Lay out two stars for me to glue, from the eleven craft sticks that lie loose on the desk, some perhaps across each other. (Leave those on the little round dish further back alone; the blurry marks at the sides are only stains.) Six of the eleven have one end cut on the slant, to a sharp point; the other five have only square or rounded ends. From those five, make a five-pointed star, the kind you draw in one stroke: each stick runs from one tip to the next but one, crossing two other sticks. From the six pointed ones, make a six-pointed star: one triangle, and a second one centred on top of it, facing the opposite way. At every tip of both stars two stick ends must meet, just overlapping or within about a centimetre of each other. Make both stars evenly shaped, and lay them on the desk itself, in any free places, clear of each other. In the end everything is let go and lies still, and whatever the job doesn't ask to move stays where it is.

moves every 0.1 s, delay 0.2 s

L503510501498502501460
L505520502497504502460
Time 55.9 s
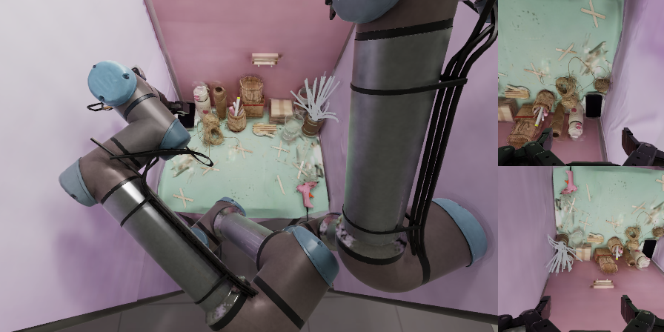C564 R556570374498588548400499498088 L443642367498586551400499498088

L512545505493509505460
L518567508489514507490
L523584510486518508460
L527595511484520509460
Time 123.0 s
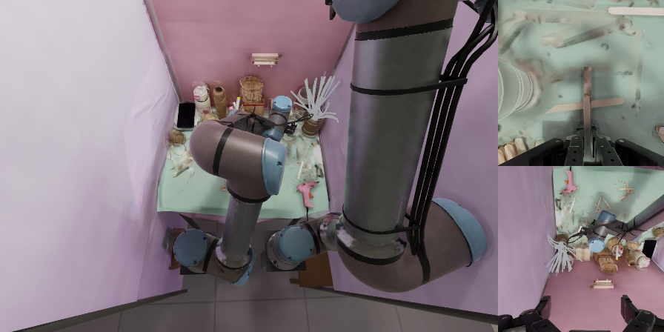C564 R556570374498588548400499498088 L538748401500600500467500406010

hold
L500493500
L500487501
L493478493500507500500
L486469486501514499500
L466472466501533499500
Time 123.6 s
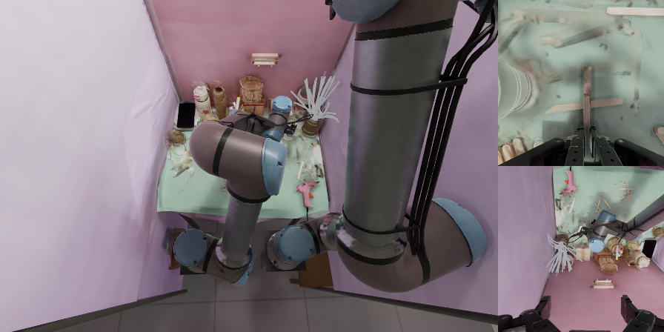C564 R556570374498588548400499498088 L538748400499600499467499406009

L448477448500549500500
L434485433500563500500
L426491424500571500500
L421495419500575500500
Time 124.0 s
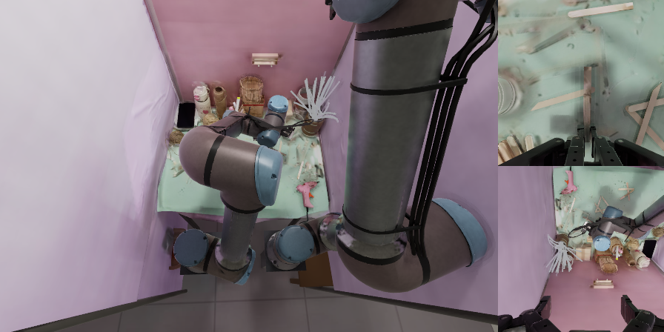C564 R556570374498588548400499498088 L532742393500600499446499416009

L419497417500577500500
L420501417501577500500
L420504418501577500500
L432511430501565500500
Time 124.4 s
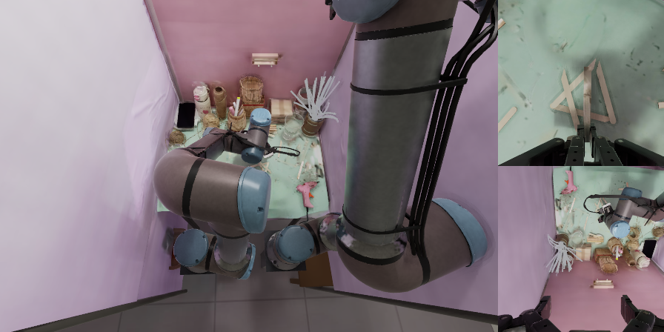C564 R556570374498588548400499498088 L514740376500600499408500460009

L444517441500554500500
L461520458500538500500
L476520474500524500500
L487516487500513500500
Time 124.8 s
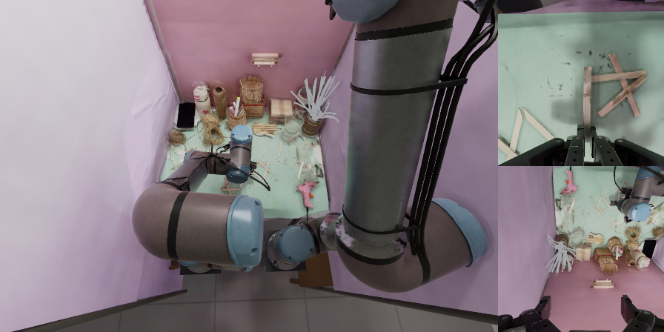C564 R556570374498588548400499498088 L498742359500600500401500512009

L493512494500506500500
L496508498500503500509
L498506499500501500509
L499503500500500500509
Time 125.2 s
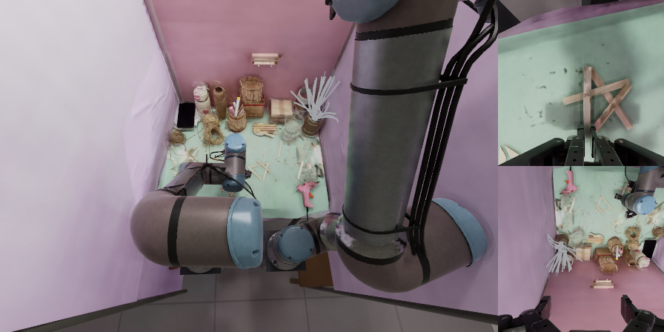C564 R556570374498588548400499498088 L494746354500600500404500527009

L499502500500500500509
hold
hold
hold
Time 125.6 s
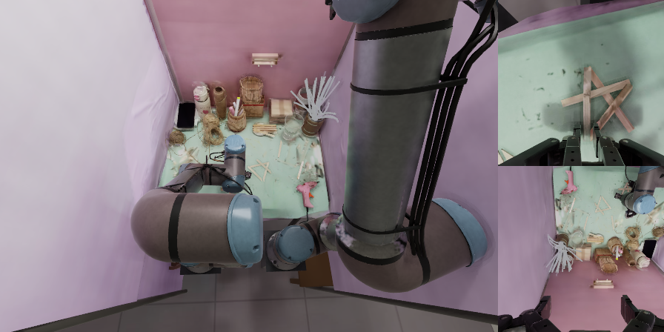C564 R556570374498588548400499498088 L494747354500600500404500527018

hold
L500493501
L500487501
L510478504
L519470507
L544469514501501500500
L566470521
